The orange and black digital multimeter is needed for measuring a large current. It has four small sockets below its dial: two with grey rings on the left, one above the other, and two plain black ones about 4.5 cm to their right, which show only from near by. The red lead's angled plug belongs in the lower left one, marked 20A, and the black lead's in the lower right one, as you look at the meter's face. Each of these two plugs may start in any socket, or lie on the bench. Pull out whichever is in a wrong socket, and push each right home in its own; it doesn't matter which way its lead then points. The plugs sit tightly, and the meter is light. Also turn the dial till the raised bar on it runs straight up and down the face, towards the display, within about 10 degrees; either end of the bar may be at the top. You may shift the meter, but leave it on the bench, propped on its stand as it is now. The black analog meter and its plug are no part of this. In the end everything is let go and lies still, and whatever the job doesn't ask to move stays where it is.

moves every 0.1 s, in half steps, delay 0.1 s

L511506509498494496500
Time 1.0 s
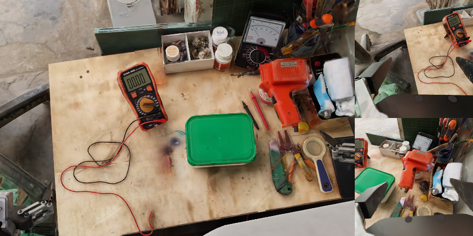C571 R588703319465558573589496545102e618655174 L425705288505558581600502493102e455660144

L522512520495488490500
L545516536494482481488e492532521
L554518547494476479488e476534528
L546510530497488488491
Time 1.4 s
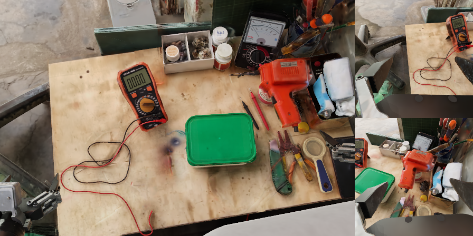C571 R588703319465558573589496545102e618655174 L428708293499562579600494506096e454664146

L548510530497490486490
L547520538492478479492e403502534
L546516530493488485494e409496528
L548516530493490487490
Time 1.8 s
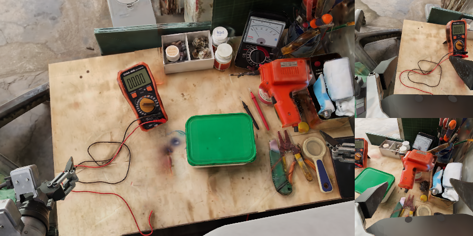C571 R588703319465558573589496545102e618655174 L436712299497565576597483519084e444667152

L549522538492480481491
L541510532497488486493e474536546
L541512532497486486490
L545524538492478481491
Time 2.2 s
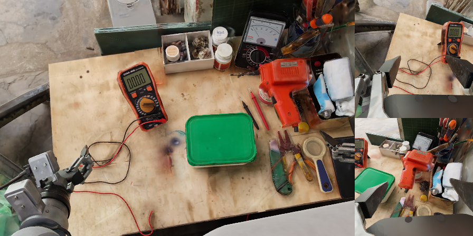C571 R588703319465558573589496545102e618655174 L443715305495569572592474531074e438674161

L543514534495486484494e505550557
L539512535495486486490e501544560
L543524538491478483492
L541514534497486486494
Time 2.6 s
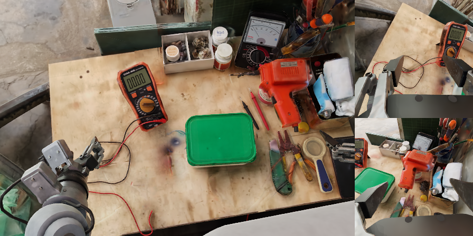C571 R588703319465558573589496545102e618655174 L450719310493574567583467545063e442685172

L541514534495486484490e507532557
L545522538492478481491e514540575
L538514531495486488494
L541516532495486486490
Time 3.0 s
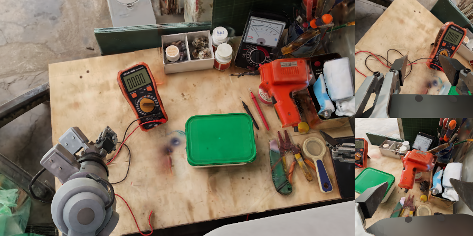C571 R588703319465558573589496545102e618655174 L458723317493577563572460557052e448694185

L545524538492478481491e520528572
L541516532495486484494e485516559
L534516531495486488491
L539524535491476483492
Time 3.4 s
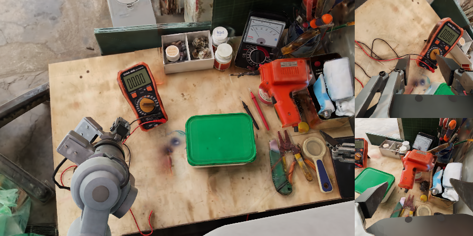C571 R588703319465558573589496545102e618655174 L465726323494580559559455567043e452698197

L554528545490474475486e531520579
L549528542490474475490e512512577
L537530541490474479491
L541532540490474479500
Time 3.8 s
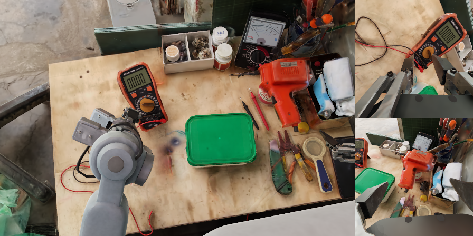C571 R588703319465558573589496545102e618655174 L474731330496585553538453580029e457702209

L524520524493484487500e490502543
L514520521493484487500e471498540
L510524523491482485500
L516520519493486487500
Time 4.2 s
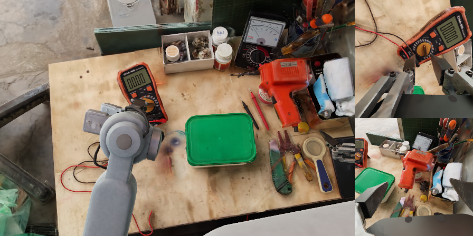C571 R588703319465558573589496545102e618655174 L479736336499588547520454586026e459702218

L511516515495486490500e480496528
L509516515495486488500e464494527
L503516514495488492500
L505514512497490494500
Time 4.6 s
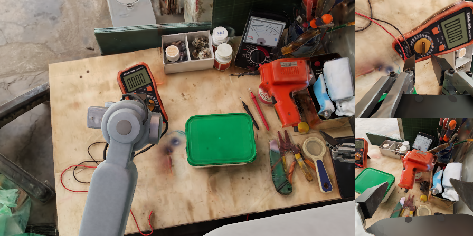C571 R588703319465558573589496545102e618655174 L481739339503590544507456590026e457702223

L507510509497492494500e468494519
L505508508497494494500e452490522
L497508510498494496500
L505508508498494496500
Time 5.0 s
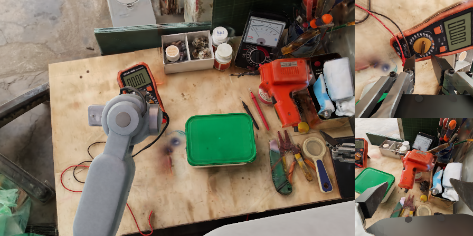C571 R588703319465558573589496545102e618655174 L482741341505591542500458591026e453701227

L505510506496494496500e468492517
L504504504498496496500e467490515
L494502503
hold
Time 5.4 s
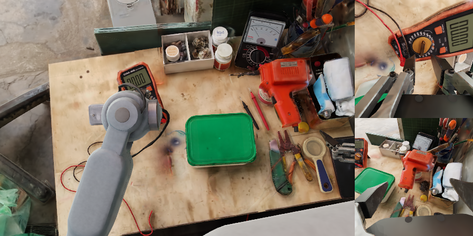C571 R588703319465558573589496545102e618655174 L483743342506591541495459591026e449700229

hold
L500510504498506502500
L499520508498512506500
L495524512498512506500e456484526
L497522510498508504500e448480526
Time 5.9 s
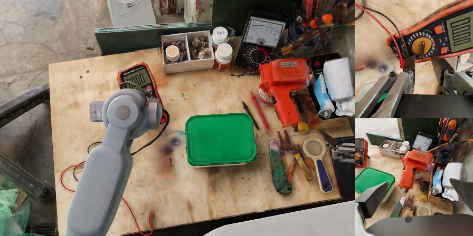C571 R588703319465558573589496545102e618655174 L484745343507591540500460592026e448699231

L489516509499506506500
L498512506
L498512506e475488512
L496512506e469486515
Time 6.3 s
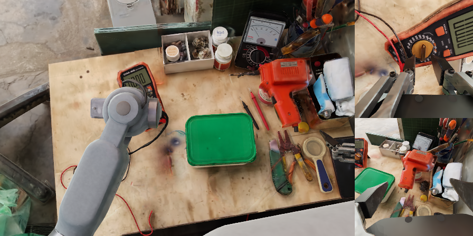C571 R588703319465558573589496545102e618655174 L483748344506592539504461592026e441697234

L492512505
L498510504
L500506502498500500474
L500502502500500500474e489494507
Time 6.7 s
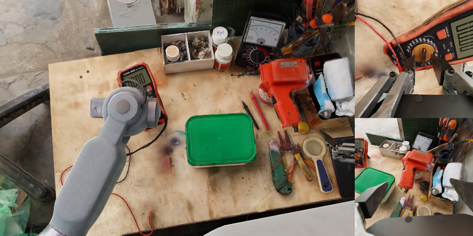C571 R588703319465558573589496545102e618655174 L482750345506592539504461592022e438695235

L502500502500500500484e490494505
L500500500500500500492
L500500500500500500492
L500500500500500500492
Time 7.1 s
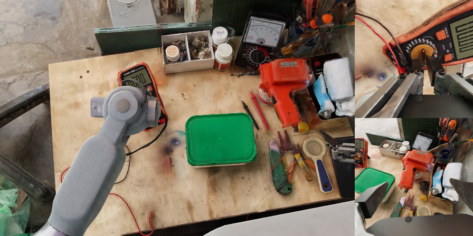C571 R588703319465558573589496545102e618655174 L482750345506592539504461592009e437694237

L500500500498508504492
L500500500495516508492
L500500500495526512492
L498500500493532513492e465472539
L498500500493536515492e462468545
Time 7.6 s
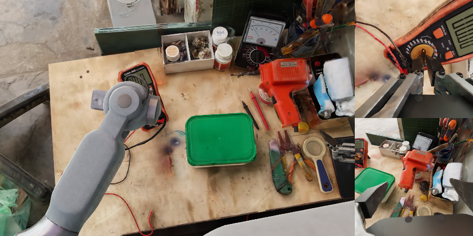C571 R588703319465558573589496545102e618655174 L482750345506593535519464591009e435692240

L496500500493536517492
L498500500493534517492
L498500502493534515492
L498500502493536515492e476464546
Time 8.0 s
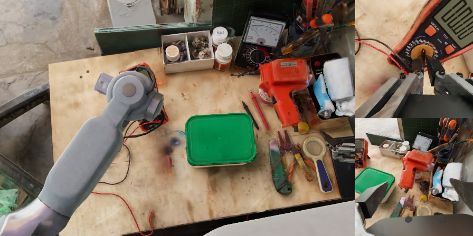C571 R588703319465558573589496545102e618655174 L482750345503596529545473585009e430687248

L498500502493536515492e474460550
L498500502493536517492
L498500502493534517492
L498500502493534517492
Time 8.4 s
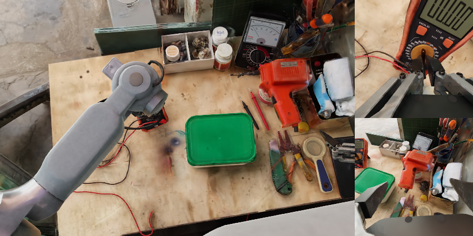C571 R588703319465558573589496545102e618655174 L482750345500597523568483571009e426681257

L496500502493534515492e486460547
L496500502491534515492e484454549
L496500502493536517492
L496500502495530516492
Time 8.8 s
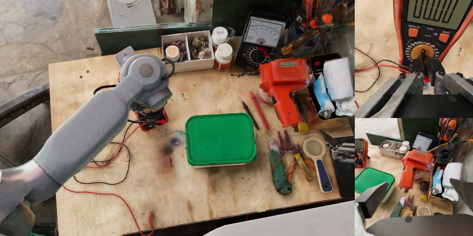C571 R588703319465558573589496545102e618655174 L482750344494598518585495553009e425674264

L498500502495522512492e493466534
L498500502498510506492e490470525
L496500502
L496500502
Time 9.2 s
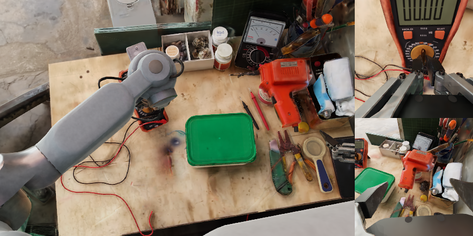C571 R588703319465558573589496545102e618655174 L482750344490598516591502541009e424670270

L496500502
L496500502
L496500502
L496500502
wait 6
L496500502500500500514
L496500502500500500514
L498500502500500500512
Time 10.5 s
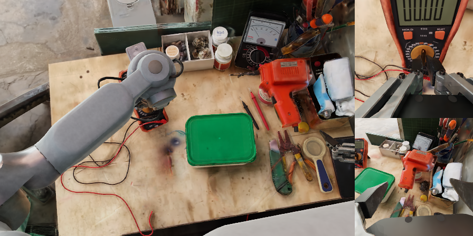C571 R588703319465558573589496545102e618655174 L482750345491598517591501541013e424669270

L496500500500500502505
hold
hold
hold
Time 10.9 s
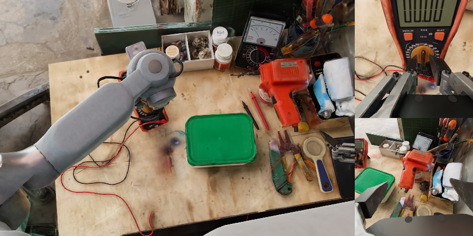C571 R588703319465558573589496545102e618655174 L482750345491598517591502541021e424669270

L503482490
L507462483
L522458482503494492500e479472510
L525466484505488488500e475466510
L517484487505480488500
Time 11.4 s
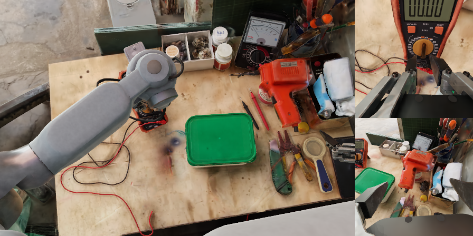C571 R588703319465558573589496545102e618655174 L482745342491598517589500546022e421667270

L523498488505474484500
L523506486506468480500
L521508486506468480500e479494484
L523508486506470480500e477490486
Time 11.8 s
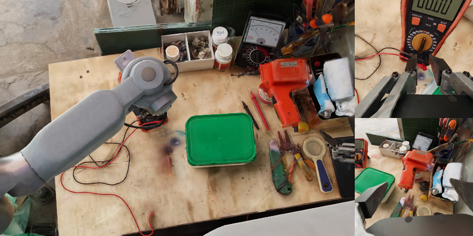C571 R588703319465558573589496545102e618655174 L485745340497598520577489563022e418667267

L517506487506470482500
L521508486506470480500
L521510484506470480500
L521508484506468480496e490512471
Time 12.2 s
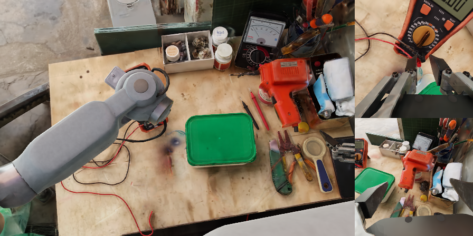C571 R588703319465558573589496545102e618655174 L487747338504597524559478578022e415668262

L523506486506468480500e490512471
L521506486506470482500
L523508484504470480500
L521508484506468480500
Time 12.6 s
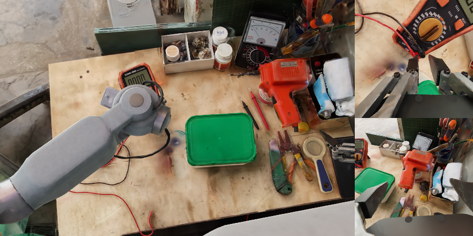C571 R588703319465558573589496545102e618655174 L490748337509595530535468588018e414671256

L519508486506468480500
L519504488503482486500e518538455
L515502489503484488500e524542454
L521500492503478484500
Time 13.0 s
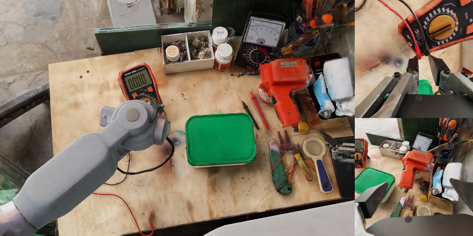C571 R588703319465558573589496545102e618655174 L491750335512593536515462591018e415677247

L521502490503482486500
L516504495503490490500e527532466
L514506497501492494500e533536467
L514510497501492494500
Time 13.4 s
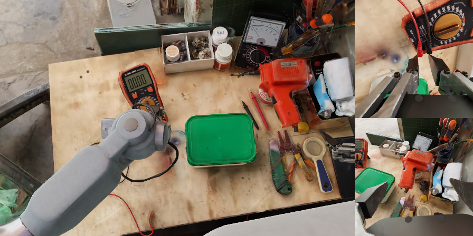C571 R588703319465558573589496545102e618655174 L492752334513591539503460592018e418683240

L510506501501496494500
L506500499
L506496501e513512489
L508496501e513512491
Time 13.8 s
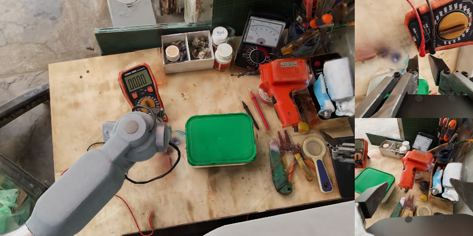C571 R588703319465558573589496545102e618655174 L493753334514591540500460592018e421686237

L510496499
L508496501
L506496501
L504496500
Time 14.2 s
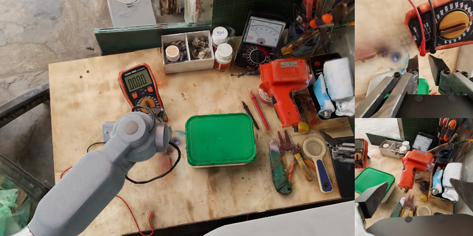C571 R588703319465558573589496545102e618655174 L493753334515591540500460592018e422687236

L504498500
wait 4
R496502502e500504502
R485508509500498504500e499516510
R466514519501494510500e500534522
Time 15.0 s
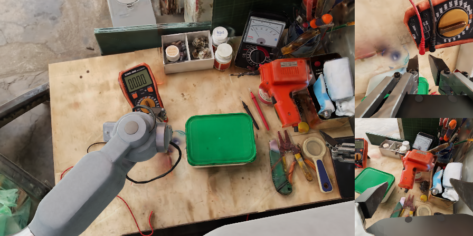C571 R587704320464558573589497546102e618656174 L494753334515590540499460592018e423687236

R447520528501492516500e499550536
R429526536500490520500e496562548
R408528544502484522500e497574564
R387526551502480522500e495580578
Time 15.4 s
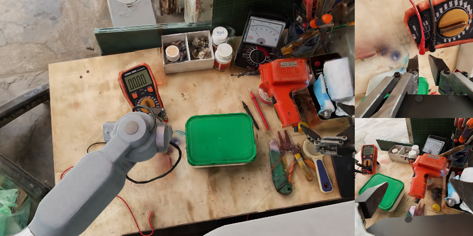C571 R576708325453553571586507551102e617666182 L494753334515590540500460592018e423687236

R369522553502476522500e494582594
R351518554502470522500e491582608
R339514551502466520500e490578622
R332508546503462514500e487568633
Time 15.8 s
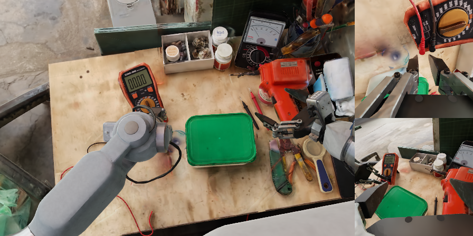C571 R549712335434543561573518566102e616681201 L494753334515590540500460592018e423687236

R328504536503460510500e486556641
R331500528504458504500e485544649
R342504519504456498500e485530653
R356504514507456493500e485514655
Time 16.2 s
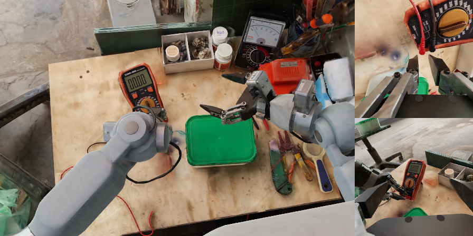C571 R515713341417538541550520584102e613692228 L494753334515590540500460592018e423687236

R377512512507458487500e485500651
R397518509507460483500e486486643
R421522511510464479500e487476633
R443526515510470477500e490466620
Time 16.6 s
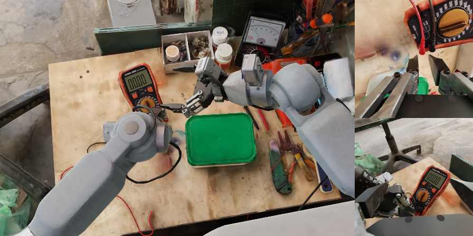C571 R492715343412545518525512596102e610692256 L494753334515590540500460592018e423687236

R462528519508474477500e491460608
R480528522508478477500e492460594
R492526525508484477500e493460578
R500522524508488481500e495466560
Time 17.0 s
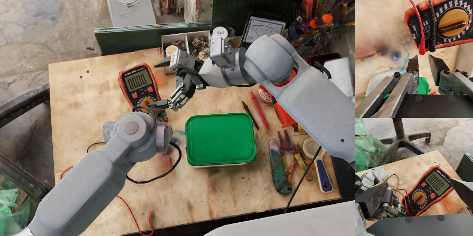C571 R484721346418557506510504599102e609685276 L494753334515590540500460592018e423687236

R504516518505490486500e496472544
R505510512503496492500e500482526
R503504506e501492510
hold
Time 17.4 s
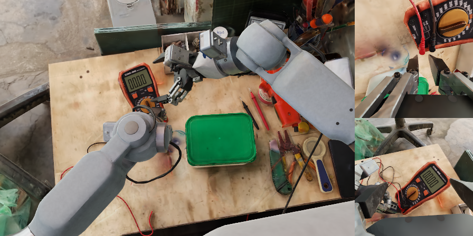C571 R485723349423564503505500600102e608680284 L494753334515590540500460592018e423687236

hold
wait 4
R496508502500498500488
R494514501500498500488
R490522503500500498470
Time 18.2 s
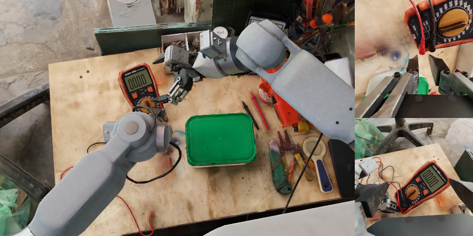C571 R485724349423564503504500600096e608680285 L494753334515590540500460592018e423687236

R488528505500500498476 Le526520482
R486530505500500500463 Le532524477
R487532507500500500475 L502502498
R488532505500500500464
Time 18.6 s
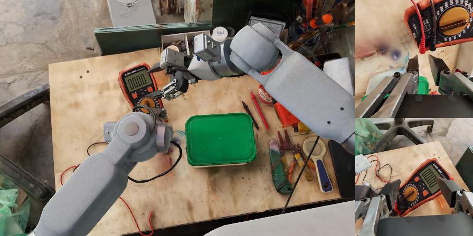C571 R482729350424564503504500600058e605681285 L494753334516590540499460592018e426690233

R486534503500500500475 L494500501
R488532503500500500465 Le528520480
R488534503498500500477e487500507 Le534522477
R492536503498500500478e489500507 L504500496
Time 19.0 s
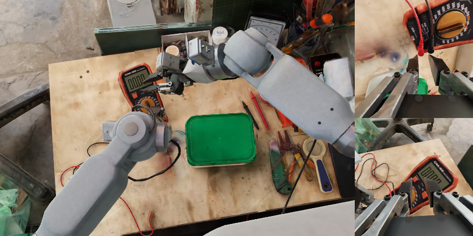C571 R480735351423564503504500600016e602682285 L494752334515590540500460591018e428691232

R494534503500500498489
R496532502
R498528500 Le523514486
R500526498 Le527516484
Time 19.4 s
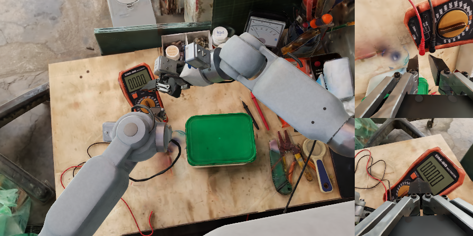C571 R479741352424565503504499600000e600682286 L493752334515590540500460592018e429692231

R500522496 L504500498
R500516496
R504514496
R504514496
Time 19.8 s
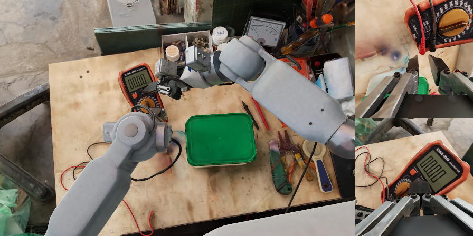C571 R479744352424565503504500600000e599683286 L494752334515590540499460592018e432694229

R504514496 L500504498e517510487
R506514499 L500508496500502500500e515510485
R506514499 L501508494
R506512499 L496504498
